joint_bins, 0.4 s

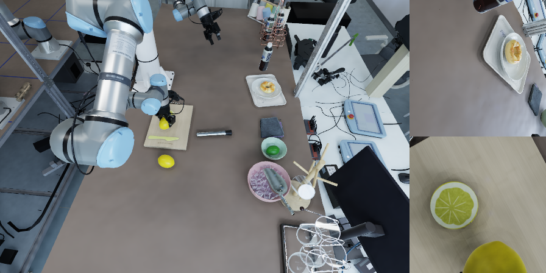R joints 6 -110 127 -66 94 24, 158 -394 60, -1 -4 -100, 88 -48 1, 63. L joints -26 -96 -119 -139 -86 -119, 412 188 223, 49 -51 -71, 49 -51 70, 88. Camera 428 -1129 1017, -3 57 -82, 100 8 1

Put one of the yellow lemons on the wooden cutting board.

124 128 128 127 125 132 68 128 128 128 128 128 128 254
